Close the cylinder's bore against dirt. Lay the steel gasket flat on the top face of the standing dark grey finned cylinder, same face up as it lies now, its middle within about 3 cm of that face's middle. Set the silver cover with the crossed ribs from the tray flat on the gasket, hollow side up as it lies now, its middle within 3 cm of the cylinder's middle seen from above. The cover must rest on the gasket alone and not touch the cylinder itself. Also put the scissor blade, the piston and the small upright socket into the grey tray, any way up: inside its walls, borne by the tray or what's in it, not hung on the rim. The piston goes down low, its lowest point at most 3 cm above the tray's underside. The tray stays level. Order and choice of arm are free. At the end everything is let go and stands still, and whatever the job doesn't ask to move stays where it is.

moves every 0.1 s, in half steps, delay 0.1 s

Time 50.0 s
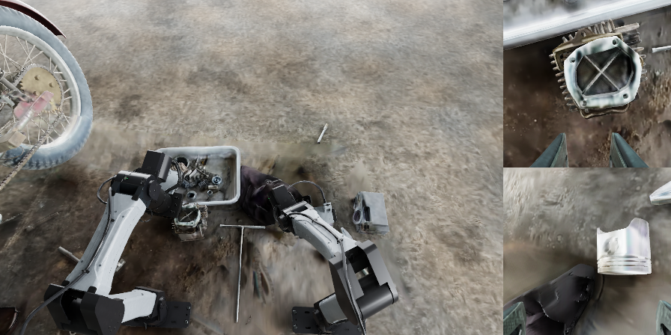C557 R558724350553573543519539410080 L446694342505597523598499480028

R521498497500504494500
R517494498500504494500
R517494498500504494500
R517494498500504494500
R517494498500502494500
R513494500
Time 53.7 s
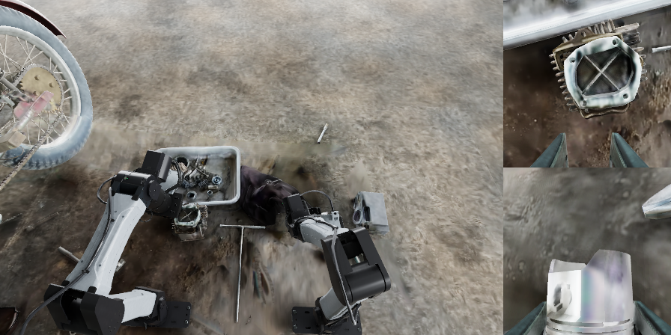C557 R567738351556571543518540410051 L446694342505597523598499480028

R500498500500500500460
R494464518508500501490
R489430536517500504490
R486394539518498506490
R483364538521496506490
R450362549518482503490
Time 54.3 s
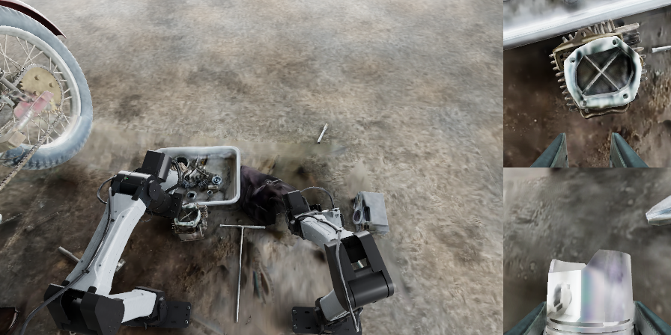C557 R567730352555572543518540410051 L446694342505597523598499480028

R416374562514468501490
R379410578509452498490
R362440585506444498490
R353470584498438494490
R351482584496434493490
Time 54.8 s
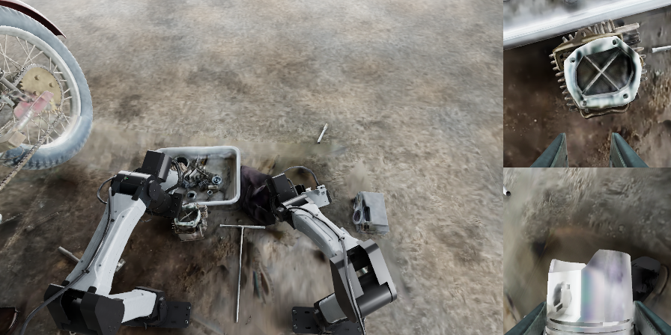C557 R545716365540570559541544420051 L446694342505597523598499480028

R349480585496434493490
R348478587496432493490
R343472590500430494490
R339464592502430496490
R336458591503428497490
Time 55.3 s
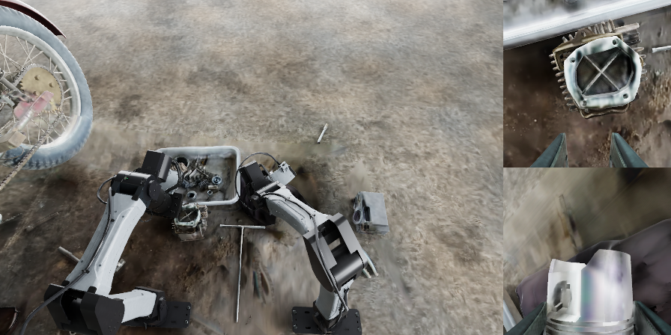C557 R517716383516571568570541441051 L446694342505597523598499480028

R333456591504428499490
R330456588506426500490
R329458587506426500490
R331472580504426499490
R333484575503426500490
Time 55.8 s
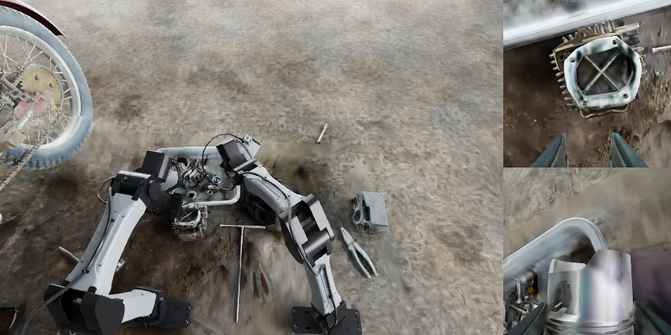C557 R487712403487570570587542475051 L446694342505597523598499480028

R369522550502440499490
R404552530500454500490
R440550507499470498490
R459528504503480500490
R467490505508486503490
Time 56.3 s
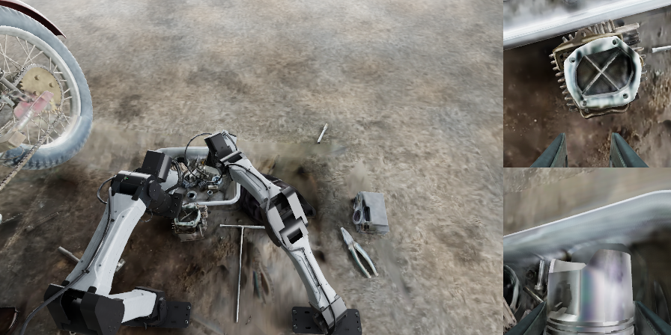C557 R473727410473575560592538494051 L446694342505597523598499480028

R471470504510488505490
R474472501507490505490
R476474500507492505490
R476472500507492505490
R477474498505492503490
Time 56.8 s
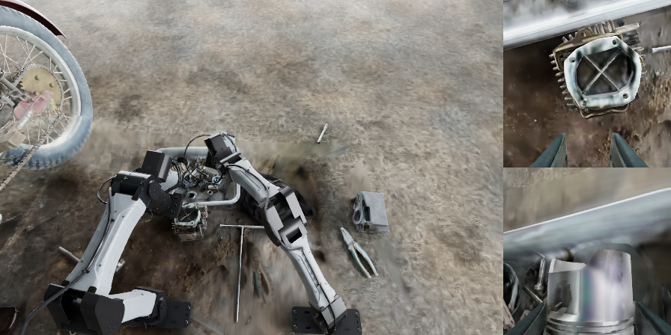C557 R472726411471573561592539496051 L446694342505597523598499480028

R480476499505494503490
R484476500505496503490
R490478503
R497480505
R500484506
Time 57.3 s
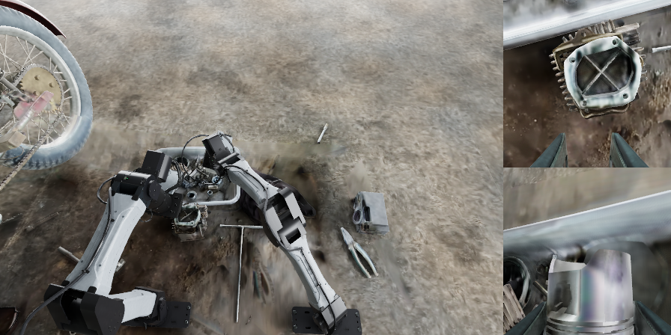C557 R469724410469572562592540500051 L446694342505597523598499480028

R501490502
R501492502
R501492502
R501494502
R501494502
R501494502
R501494502
R501494502
R501494502
R501494502
R501494502
R501494502
R501494502
R501496502
R503496500
R503512500
R502528499
R505556496
R509592489493500495490
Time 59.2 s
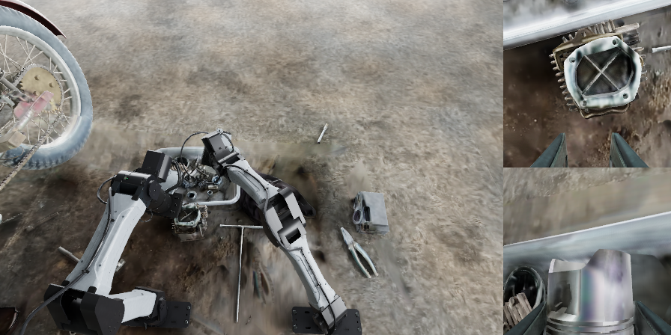C557 R467723412466568565590543502051 L446694342505597523598499480028

R511596485489500494490
R513594484488500492490
R513586484488500492490
R514584483487500490490
R514580483487500490490
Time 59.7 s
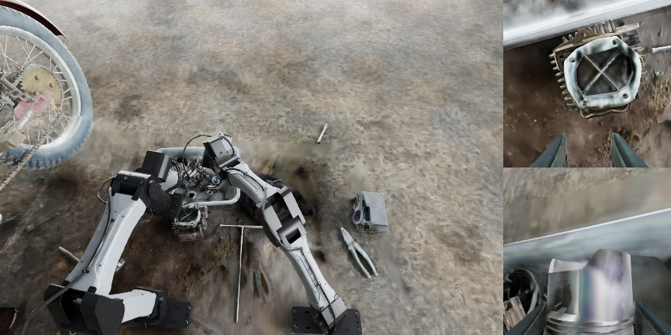C557 R467726412465567566590544503051 L446694342505597523598499480028

R513578484487500490490
R513578484487500490490
R513578484487500490490
R512570487488500492490
R509556489489500494490
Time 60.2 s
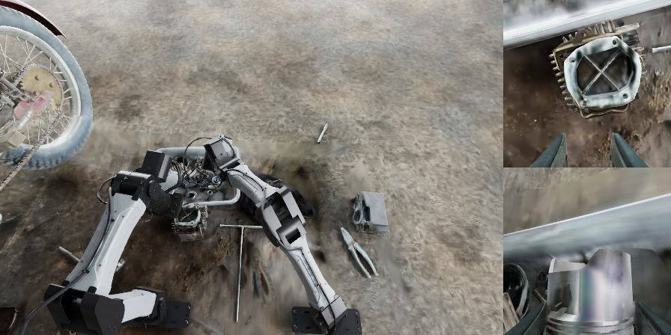C557 R468732411467570564591542501051 L446694342505597523598499480028

R505532493495500497490
R500508497
R500496500
R498494501
R498494501
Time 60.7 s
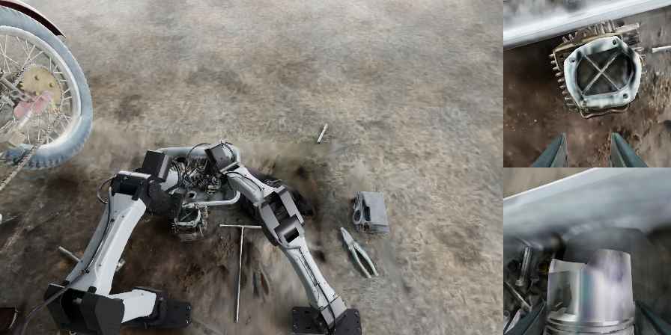C557 R469737410469572562592540500051 L446694342505597523598499480028

R498494501
R498494501
R498494501
R498494501
R498494501
R498494501
R498494501501500502514
R498494501501500502510
R498494501500500500509
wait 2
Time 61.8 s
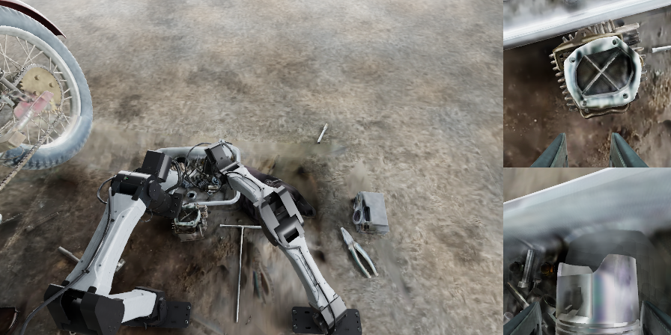C557 R469736410468571562591541500061 L446694342505597523598499480028

hold
R491442511508500506500
R484386522515500511500
R489358518516500510500
R495346510514498507500
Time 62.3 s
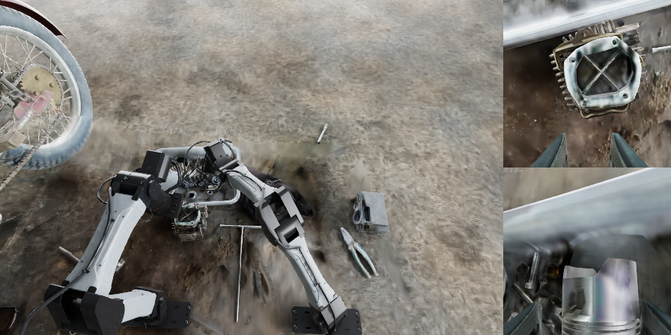C557 R468730411468571563591541500061 L446694342505597523598499480028

R510332487513486497500
R518318472515476487500
R528316452522456473500
R535318443528442465500
R543334434533432458500
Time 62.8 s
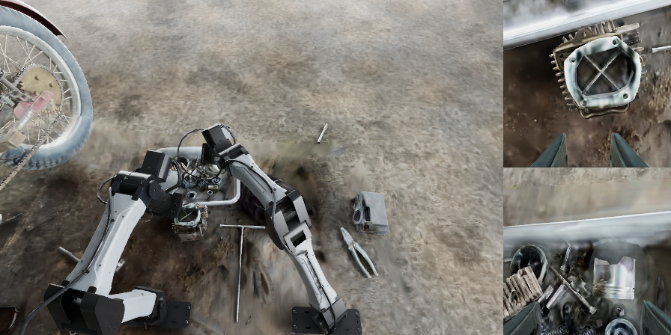C557 R472705403467574559594529516061 L446694342505597523598499480028

R551356430535428454500
R539434453529438460500
R522506476520448465500
R507552496509466474500
R501562502501480483500
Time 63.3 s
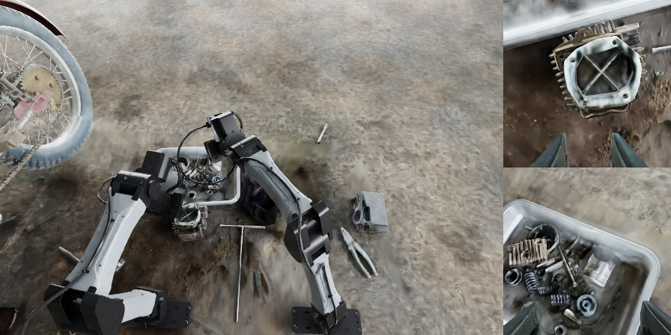C557 R478690395462572558586504551061 L446694342505597523598499480028

R500536506501490492500
R504530505499494493500
R504528505499496496500
R504528505
R505530503
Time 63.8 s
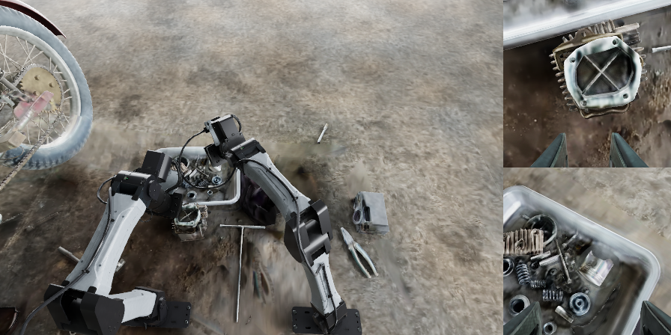C557 R477691395461571559584501555061 L446694342505597523598499480028

R507528502
R504522502
R503514500
R500510500
R500508500
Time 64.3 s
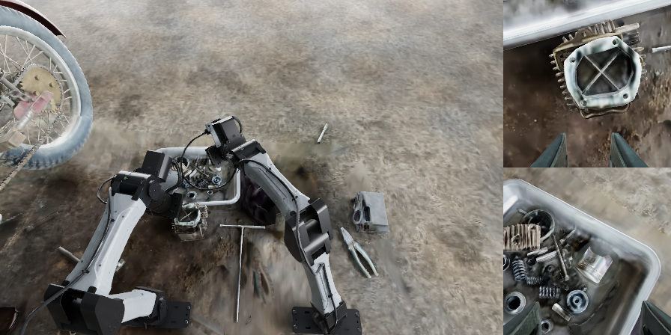C557 R478693395461572558583501556061 L446694342505597523598499480028

R500506500
hold
hold
hold
hold
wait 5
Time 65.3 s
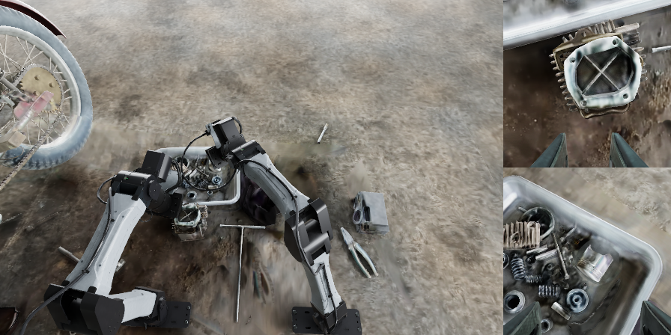C557 R478694395461572557583501556061 L446694342505597523598499480028

hold
hold
hold
hold
hold
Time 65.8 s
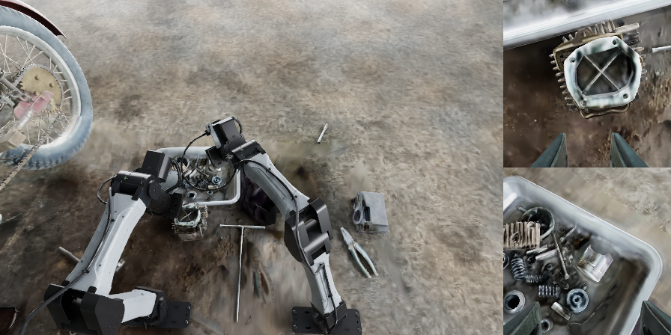C557 R478694395461572557583501556061 L446694342505597523598499480028

done
